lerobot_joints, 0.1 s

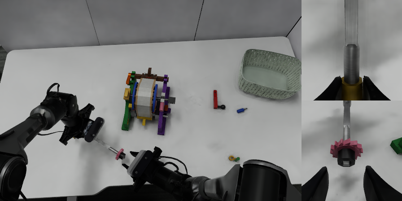R joints 70 115 -37 19 -43 -8, 188 84 66, 49 72 -49, 83 -56 1, 37. L joints -10 100 -55 0 49 112, 291 239 64, -1 0 -100, -83 55 1, 20. Camera 14 11 861, 43 0 -90, -4 -100 -2
{"right_j1.pos": 70.5, "right_j2.pos": 114.9, "right_j3.pos": -36.8, "right_j4.pos": 19.1, "right_j5.pos": -43.2, "right_j6.pos": -7.7, "right_grip.pos": 37, "left_j1.pos": -10.1, "left_j2.pos": 100.3, "left_j3.pos": -55.1, "left_j4.pos": 0.1, "left_j5.pos": 48.5, "left_j6.pos": 111.6, "left_grip.pos": 20}

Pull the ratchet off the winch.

{"right_j1.pos": 69.6, "right_j2.pos": 116.9, "right_j3.pos": -39.1, "right_j4.pos": 17.8, "right_j5.pos": -43.4, "right_j6.pos": -7.0, "right_grip.pos": 36, "left_j1.pos": -10.1, "left_j2.pos": 100.3, "left_j3.pos": -55.1, "left_j4.pos": 0.1, "left_j5.pos": 48.5, "left_j6.pos": 111.6, "left_grip.pos": 0}
